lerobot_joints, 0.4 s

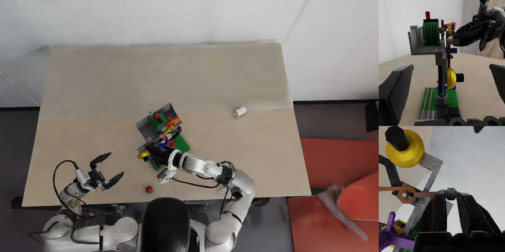R joints -70 -42 45 -19 -32 -9 33, 285 98 249, 39 88 -27, -26 38 89, 12. L joints -75 117 -122 -17 -109 -60 -66, 227 211 241, 62 -77 13, -78 -63 -1, 78. Camera 26 -43 1092, 38 1 -92, 4 -100 1
{"right_j1.pos": -70.4, "right_j2.pos": -41.6, "right_j3.pos": 44.8, "right_j4.pos": -19.2, "right_j5.pos": -31.9, "right_j6.pos": -9.3, "right_j7.pos": 33.3, "right_grip.pos": 14, "left_j1.pos": -74.8, "left_j2.pos": 116.8, "left_j3.pos": -122.4, "left_j4.pos": -16.7, "left_j5.pos": -109.2, "left_j6.pos": -60.1, "left_j7.pos": -65.9, "left_grip.pos": 97}

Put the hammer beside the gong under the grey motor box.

{"right_j1.pos": -76.8, "right_j2.pos": -40.5, "right_j3.pos": 48.9, "right_j4.pos": -21.0, "right_j5.pos": -37.5, "right_j6.pos": -8.9, "right_j7.pos": 40.8, "right_grip.pos": 0, "left_j1.pos": -74.8, "left_j2.pos": 116.8, "left_j3.pos": -122.4, "left_j4.pos": -16.7, "left_j5.pos": -109.2, "left_j6.pos": -60.1, "left_j7.pos": -65.9, "left_grip.pos": 98}
